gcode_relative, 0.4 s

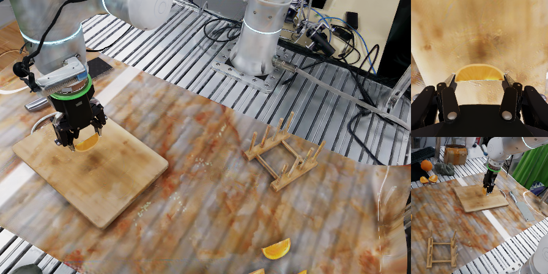R 594 -215 65, -1 0 -100, 95 -32 0, 66. Camera 941 235 771, -58 -22 -79, -47 88 10

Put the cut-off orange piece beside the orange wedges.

G91 G1 X0.9 Y0.4 Z12.1 A0.0 B0.0 C0.0 S66.5
